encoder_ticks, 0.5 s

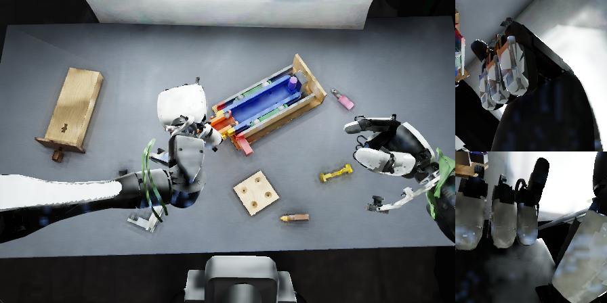R joints -88 -51 61 16 74 51, 374 -213 213, 31 75 59, -84 -7 54, 51, tips 38 110 71, 40 35 79, 25 72 4, 39 72 -9, 55 69 -26. L joints 29 -80 54 -89 -74 122, 462 67 93, 28 -67 -69, 95 29 11, 56, tips 27 -111 72, 31 -32 74, 17 -69 6, 32 -69 -7, 46 -70 -20. Camera 155 8 867, 29 2 -96, 0 -100 -2
1044,1472,2744,2232,2887,2626,51,38,110,71,40,35,79,25,72,4,39,72,-9,55,69,-26,2380,1140,2661,1037,1208,3434,56,27,-111,72,31,-32,74,17,-69,6,32,-69,-7,46,-70,-20

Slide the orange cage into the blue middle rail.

1044,1472,2744,2232,2887,2626,58,38,110,71,40,36,78,25,72,4,39,72,-9,54,69,-26,2421,1214,2656,1212,1401,3482,68,26,-113,72,31,-30,74,17,-69,6,32,-69,-7,46,-70,-20
